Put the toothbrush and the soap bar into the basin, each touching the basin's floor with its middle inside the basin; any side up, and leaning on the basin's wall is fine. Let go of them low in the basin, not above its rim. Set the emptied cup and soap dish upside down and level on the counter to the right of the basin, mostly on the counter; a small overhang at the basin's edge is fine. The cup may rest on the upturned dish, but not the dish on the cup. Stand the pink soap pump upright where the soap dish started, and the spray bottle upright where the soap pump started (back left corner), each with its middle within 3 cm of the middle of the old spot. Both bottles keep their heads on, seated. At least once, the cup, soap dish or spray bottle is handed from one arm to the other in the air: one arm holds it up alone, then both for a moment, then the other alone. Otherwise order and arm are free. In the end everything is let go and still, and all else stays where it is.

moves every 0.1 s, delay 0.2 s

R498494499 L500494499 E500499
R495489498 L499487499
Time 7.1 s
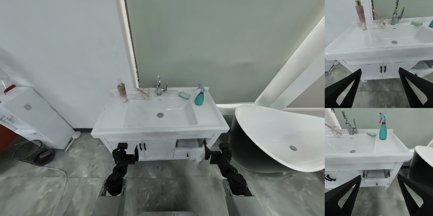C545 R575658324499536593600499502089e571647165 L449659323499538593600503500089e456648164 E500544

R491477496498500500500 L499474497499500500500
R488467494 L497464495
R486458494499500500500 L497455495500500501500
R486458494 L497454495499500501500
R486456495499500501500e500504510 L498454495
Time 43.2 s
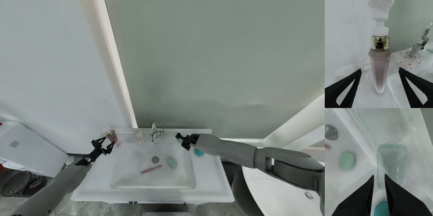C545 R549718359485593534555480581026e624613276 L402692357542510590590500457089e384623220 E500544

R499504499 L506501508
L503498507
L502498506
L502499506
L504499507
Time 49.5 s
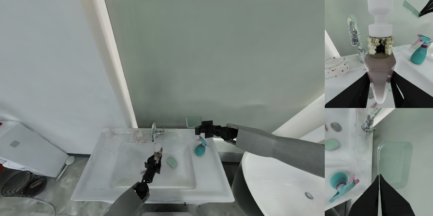C545 R563655359459566563495430571002e660582254 L498688325538514591592500462042e412643196 E500544

R507493499506497496499e504501491 L528487506503500497490
R507497497505497496499 L528487507503500497490
R507498496506496494499 L531491509
R507495497508495494499 L535491511
R506494499506497497499 L528487509503501498490
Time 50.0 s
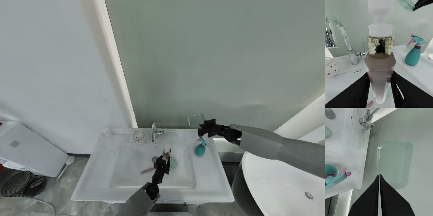C545 R567651359460561568483422560002e662581251 L511689325538514592593500462042e421648198 E500544

R507493500506497496499 L527486513503501498490e526508507
R507492500508496494499 L527491518e530509510
R507491499509495493499 L532491523
R506494499506497496499e503501492 L526485517503500498490
R506494500506498496499e502502492 L522485522503500498490
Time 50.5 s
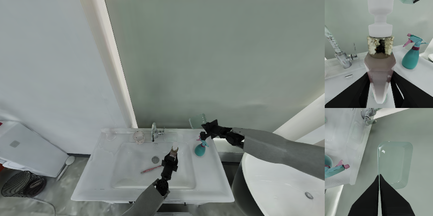C545 R570649358461556573470417548002e664579248 L525690329537515591593500462042e433652202 E500544

R507498497507497494499 L520490529
R507501494507496493499 L520492536
R506499497505498495499 L517486527503500499490
R506495499506498495499 L515484528503500498490
R507494499508497494499 L513489533503500498490
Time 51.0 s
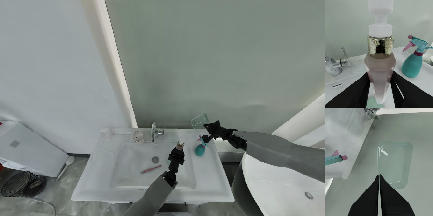C545 R573648358462551577459416536002e665579245 L535689340537515592593500462042e444655211 E500544

R508495498509496493499 L513491540
R507497499505498495499 L509486530503500498490
R506496500505498495499 L509482531503500498490
R506494500508497494499 L510487534503501498490
R508493499510497493499e502501490 L511489540
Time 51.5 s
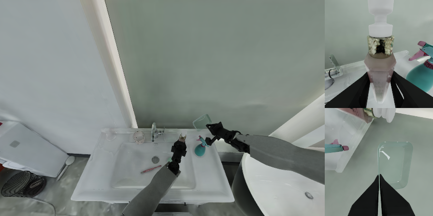C545 R576647357463547580449418525002e666578242 L540689352537515592593500462042e452655221 E500544

R507496498505499496499e502502491 L507485530503500498490e519497519
R508501496505499494499 L508483527503500498490e519496516
R507503494507497492499 L511488524503500498490
R507499496508497493499 L512491523
R505497499505498496499 L507487517503500499490
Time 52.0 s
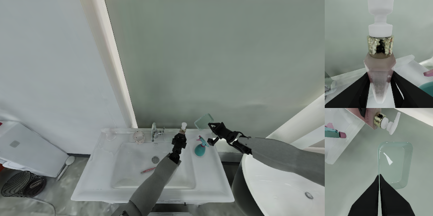C545 R579644357464539585438422510002e667578239 L543689366537514592593500463042e460654231 E500544

R506497499506498495499 L505488514503500498490
R507496499509497493499 L504494512503500498490
R509497498508498493499 L503498511
R508499497506498494499 L503497507
R507498498506498494499 L503498505
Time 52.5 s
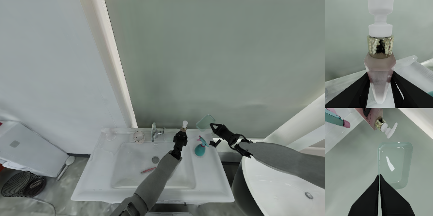C545 R581643356464532587430428498002e668577237 L545691372537514592593500462042e464653236 E500544

R507498499506498495499 L501500503
R504499499503499497499 L501499502
R504499499502500498499 L501500502
R503498499503499497499e500503495 L501503502
R503499499e500503495 L501503501
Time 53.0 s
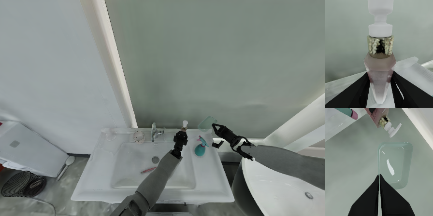C545 R584643355464527589424436488002e668577236 L546691373537511592593500463041e466652238 E500544

R502504497
R501506497 Le496498503
Le496498503
hold
hold
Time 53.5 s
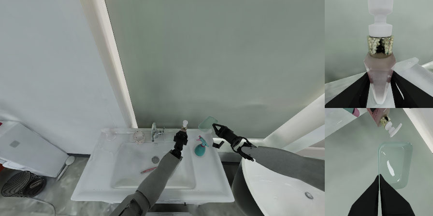C545 R585642355464526590423438486002e669578234 L546691374537510592593499463041e467652239 E500544

hold
hold
L499500500499500500529
L499500500499500500530
L499499500500500500524
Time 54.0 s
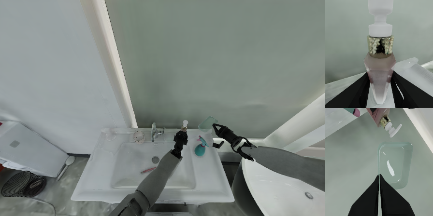C545 R585643355464526589423438486002e669578234 L546691374538510592593499462044e466652239 E500544

L500497501501500500505
L501497500
L500498501
L500498501
L500498500
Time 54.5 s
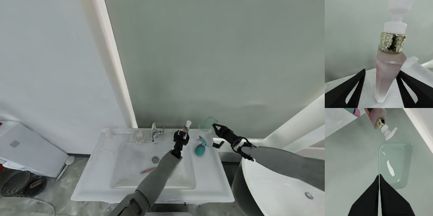C545 R585643355464526589423438486002e669578234 L546692374538511592592499462069e466652239 E500544

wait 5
L500499500500500500508
L500499500500500500508
L500499500500500500505
hold
hold
hold
hold
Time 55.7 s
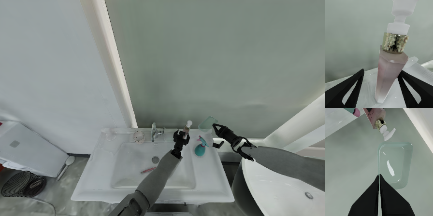C545 R585643355464526589423438486002e669578234 L546692374538511592592499462076e466652239 E500544

hold
hold
hold
L500499500500500500488
L500499500500500500488
L500499500500500500493
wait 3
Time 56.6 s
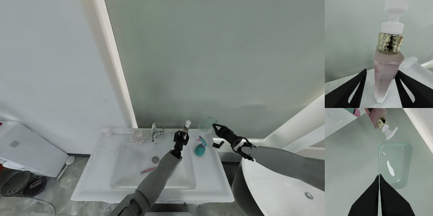C545 R585643355464526589423438486002e669578234 L547692374538511592592499462064e466652239 E500544

L500499500500500500489
L500499500500500500489
L500500500500500500494
hold
hold
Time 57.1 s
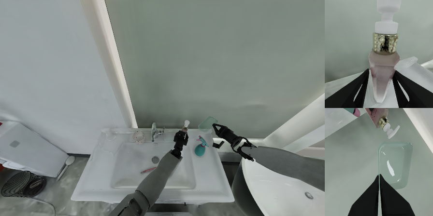C545 R585643355464526589423438486002e669578234 L547692373538511592592499462052e466652239 E500544

hold
L500499500500500500468
L500499500500500500468
L500499500500500501479
L500499500499500501479
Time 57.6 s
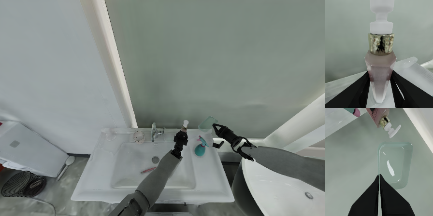C545 R585643355464526589423438486002e669578234 L547692373538511592592499462042e466652239 E500544

L500499501500500500480
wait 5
L500496500
L501493500
L501492500
L503493499
